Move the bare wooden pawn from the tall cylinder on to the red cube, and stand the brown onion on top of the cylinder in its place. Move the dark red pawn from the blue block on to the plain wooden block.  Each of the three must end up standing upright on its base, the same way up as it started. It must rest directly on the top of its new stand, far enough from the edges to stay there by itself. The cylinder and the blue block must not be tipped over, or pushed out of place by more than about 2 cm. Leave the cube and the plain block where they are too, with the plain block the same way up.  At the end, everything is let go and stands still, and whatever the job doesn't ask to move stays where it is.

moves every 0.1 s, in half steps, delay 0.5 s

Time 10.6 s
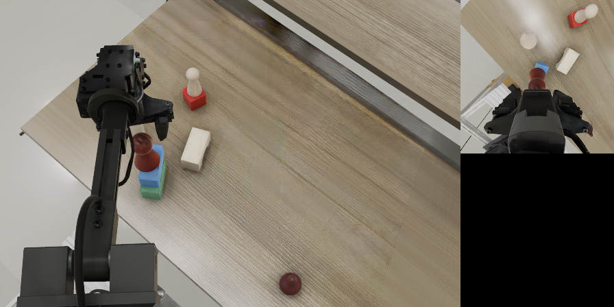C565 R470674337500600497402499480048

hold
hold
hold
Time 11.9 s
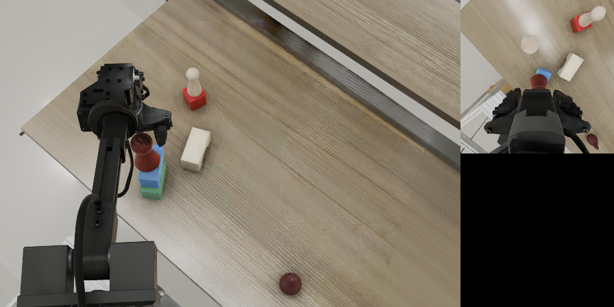C565 R469682338499600502402500479048

R506504500498498500493
R506506498498498498493
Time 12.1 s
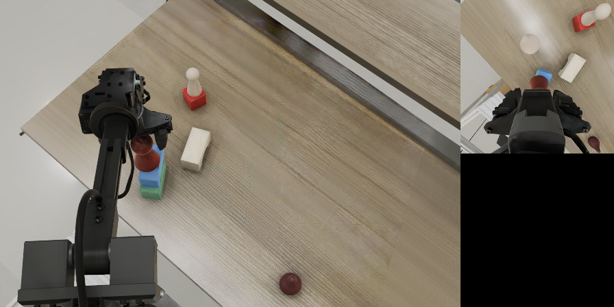C565 R469683338499600501402500479038

R506504498
R504504500
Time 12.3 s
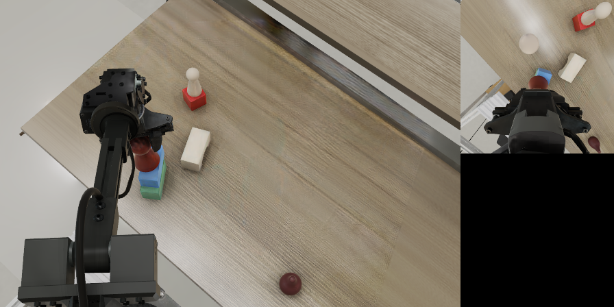C565 R469683338499600501402500480031

R502504500
hold
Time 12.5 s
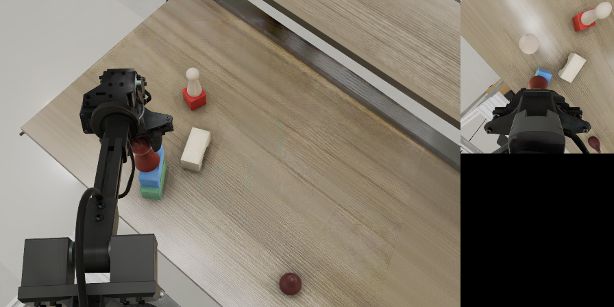C565 R469683338499600501402500479031

R500484500500500500504
R500464500
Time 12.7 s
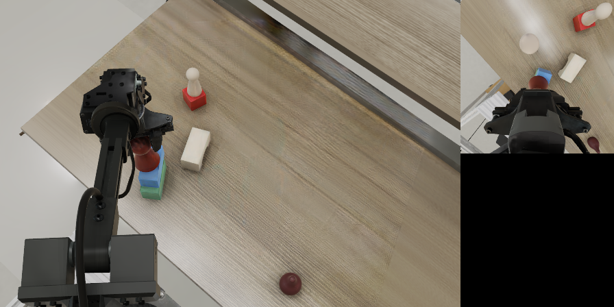C565 R469683338499600501402500479031

R511442507
R521424517
R551432537
R576444549
R569502541
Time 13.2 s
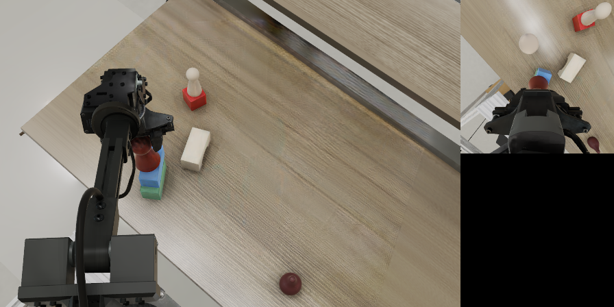C565 R470683337500600499402499479031

R552564530
R525576518
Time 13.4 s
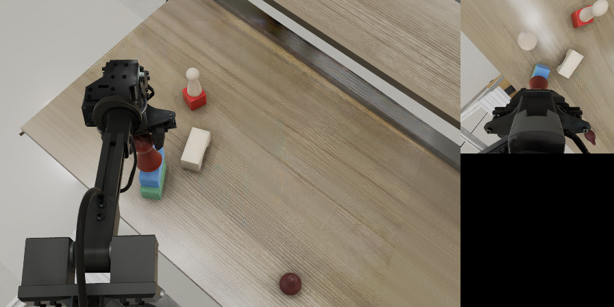C565 R472677338499600497402499479031

R508568505
R498544502
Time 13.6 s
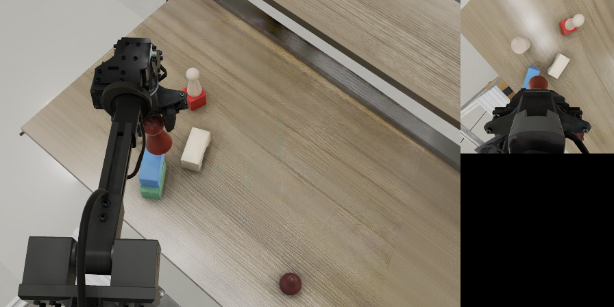C565 R479670343500600501402500478031

R496530500
R498510502
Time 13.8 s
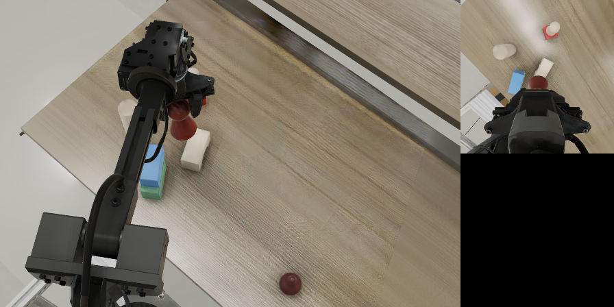C565 R485676347500600502402501479031

hold
R498494504
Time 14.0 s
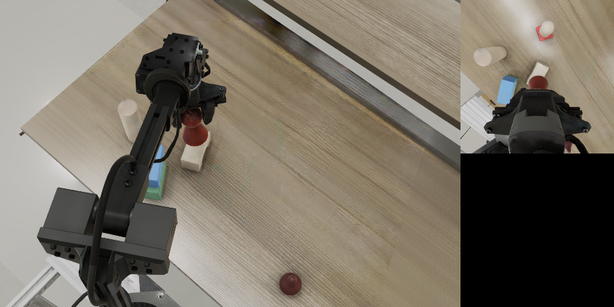C565 R487684347500600501402500480031

R498494504
R498494504
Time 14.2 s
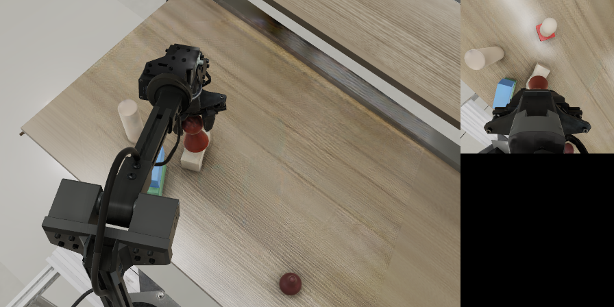C565 R487687347500600500402500479031

R496496502
R498496502
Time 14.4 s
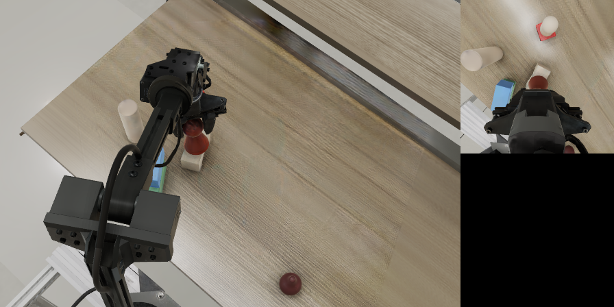C565 R487688347500600500402500480031

R498496502
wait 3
R494510504
R491520509
R492518507
R494516502
R492512501
R494510498
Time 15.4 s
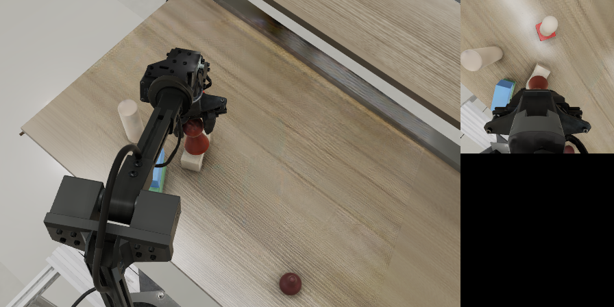C565 R487688347500600500402500479031

R494508498
R496506498
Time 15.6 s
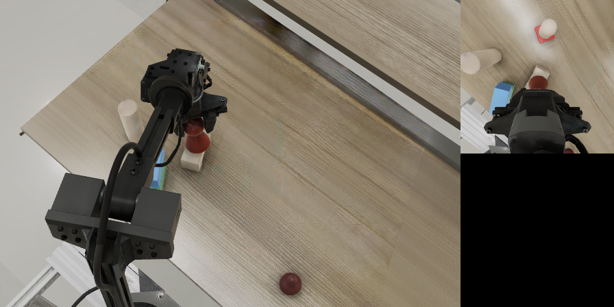C565 R487690348500600501402500479031

R496504498
R496506498
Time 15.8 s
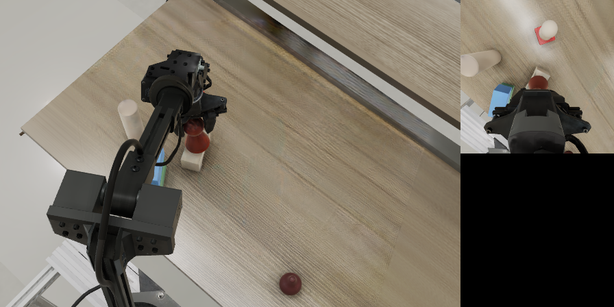C565 R487691349500600501402501479031

R494506498
R496504500
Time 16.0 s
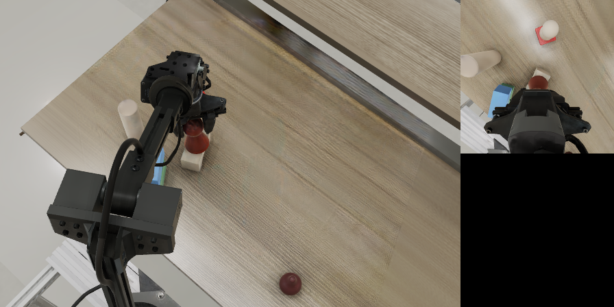C565 R487691349500600501402501479031

R498504498
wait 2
R498502500498500500514
R498502498498500500513
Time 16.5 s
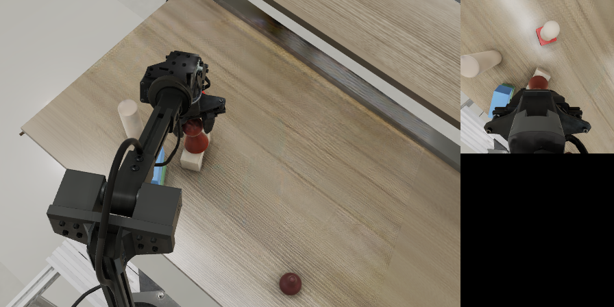C565 R486691349500600501402501479031

R500500498500500500508
R504494502
R502494504
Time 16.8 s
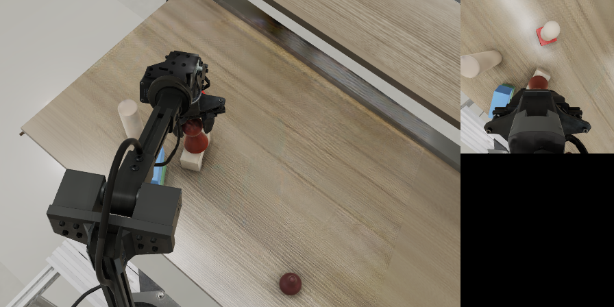C565 R486691349500600501402501479031

R502496502
R502474502500500500507
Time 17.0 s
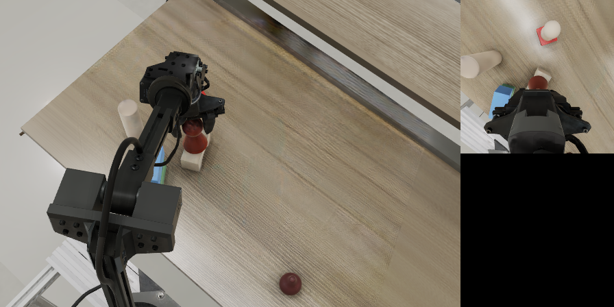C565 R486692348500600500402500478042

R502452502500500500507
R513434485500506500500
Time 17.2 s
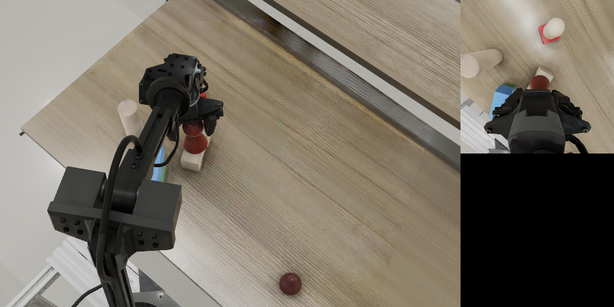C565 R486692348500600500402500478042

R522418472504512500500
R546442435502518500500
R573472401502524500500
R580500382498528500500
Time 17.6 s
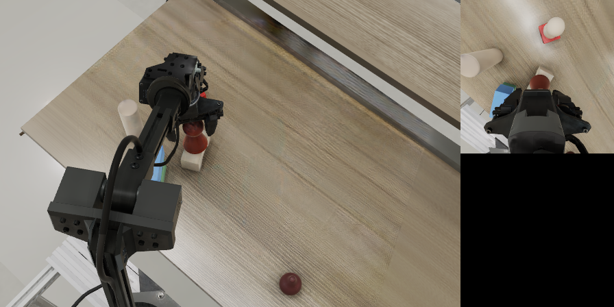C565 R486690348500600498402499479048

R578512382498526502500
R574522385500524502500
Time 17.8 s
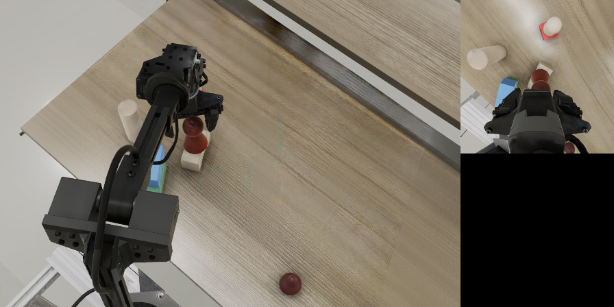C565 R486683345500600498402499480048

R576526386502526500500
R571538391500526500500
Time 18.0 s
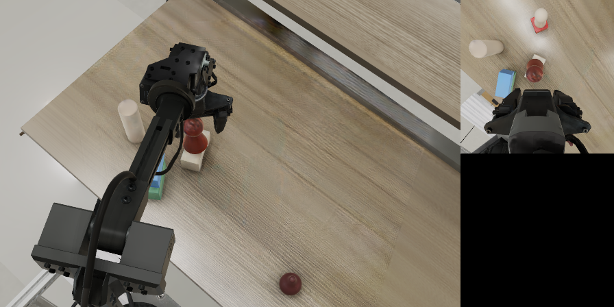C565 R493679337500600500401500490048

R569546395500528500500
R550550418498522500500
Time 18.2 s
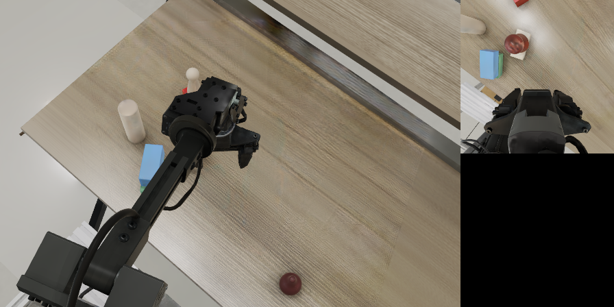C565 R501680324499600498400499498048

R538552437498518500500
R518548465498510504500
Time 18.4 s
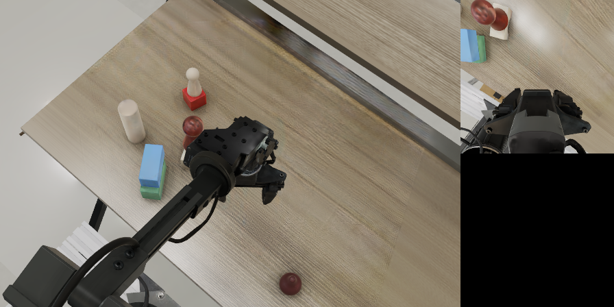C565 R509683313499600498400499506048

R507538479498508504500
R501522492
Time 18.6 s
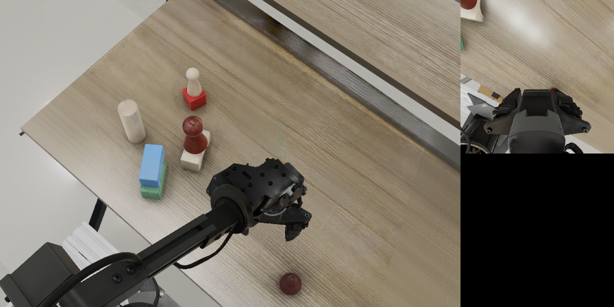C565 R516687303500600499401501514048

R498508494
R500502496
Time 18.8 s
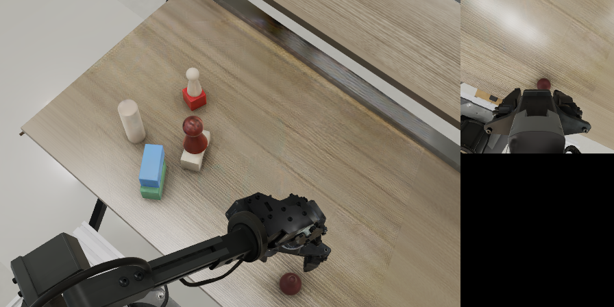C565 R521692297501600499402502521048

hold
R500502496
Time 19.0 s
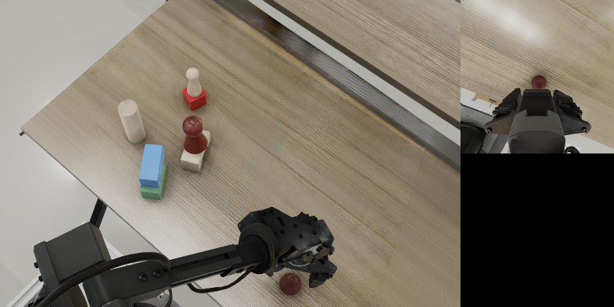C565 R522696295501600499403501524048

R500502496
hold
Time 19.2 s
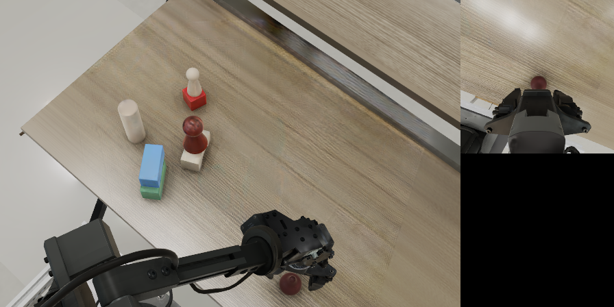C565 R522697295500600498403500525048

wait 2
R502520500502498500500
R504540500
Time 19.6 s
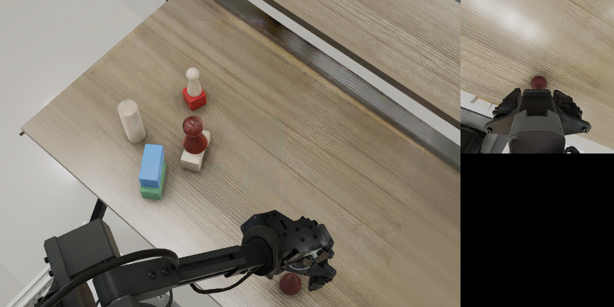C565 R522697295500600498403500525048

R498550498
R496550498
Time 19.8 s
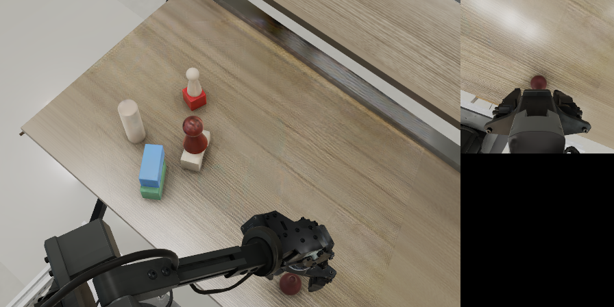C565 R522697295500600498403500525048

R496538498
R498526500
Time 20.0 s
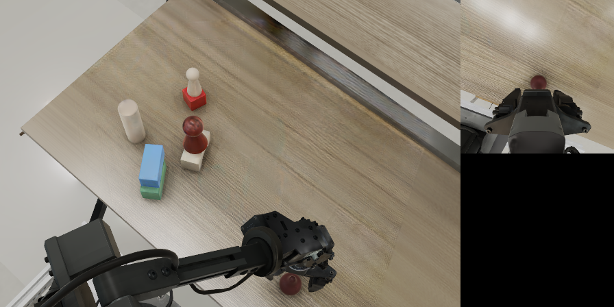C565 R522698295501600499403502523048

R498512502502502502475
R498504500502502502475
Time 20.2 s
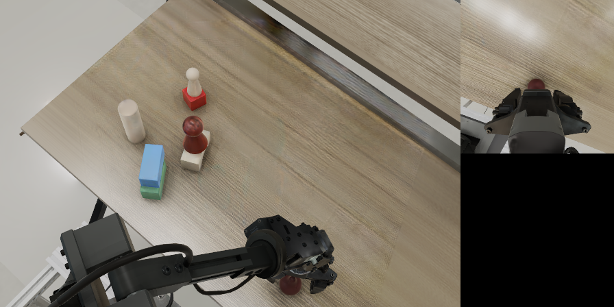C565 R523703295501600499403501523048

R500500500500500500486
R500500500500500500493
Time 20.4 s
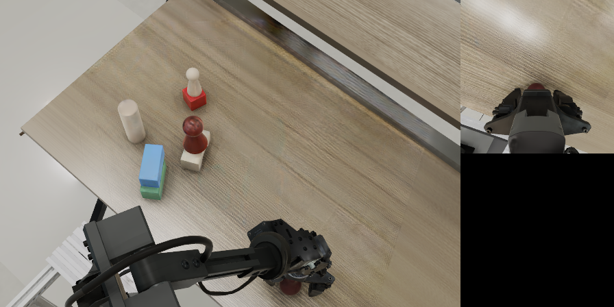C565 R522707294500600499403501523048

R500500500500500500493
R500500500500500500493
